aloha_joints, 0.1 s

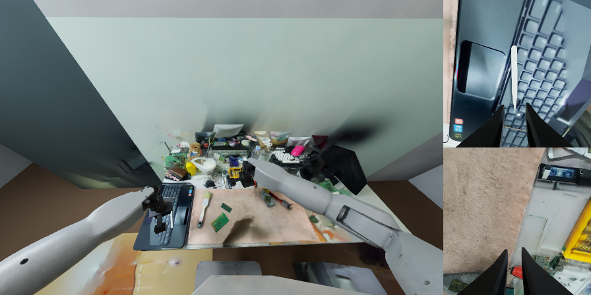R joints -41 -34 68 90 34 -34 81, 528 -89 67, -1 0 -100, 96 28 -1, 15. L joints -2 69 -31 -117 -46 -32 70, 356 342 98, -1 -1 -100, -31 95 0, 24. Torso joints -205. Base. Camera 157 59 801, 69 0 -72, 0 -100 0
[-0.026, 1.205, -0.549, -2.050, -0.801, -0.553, 1.221, 0.26, -0.723, -0.599, 1.185, 1.573, 0.591, -0.596, 1.407, 0.17, -0.205, 0.000, 0.000, 0.000]

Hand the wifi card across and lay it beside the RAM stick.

[-0.026, 1.205, -0.549, -2.050, -0.801, -0.553, 1.221, 0.26, -0.730, -0.603, 1.164, 1.525, 0.577, -0.577, 1.400, 0.17, -0.205, 0.000, 0.000, 0.000]
